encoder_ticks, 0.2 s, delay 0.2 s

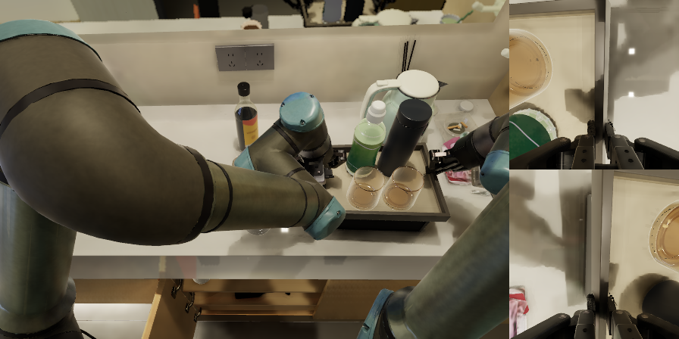R joints 53 -73 127 -149 -70 -34, 511 -408 124, 27 24 -93, -1 97 25, 14. L joints 38 -58 108 -161 -89 -50, 516 -132 120, 24 -26 -94, 6 97 -25, 13. Camera 2 2 864, 57 5 -82, 2 -100 -4
2652,1213,3499,356,1256,1665,14,2475,1389,3275,212,1036,1482,13

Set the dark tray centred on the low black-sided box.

2650,1224,3502,345,1256,1664,0,2475,1399,3275,203,1038,1482,0
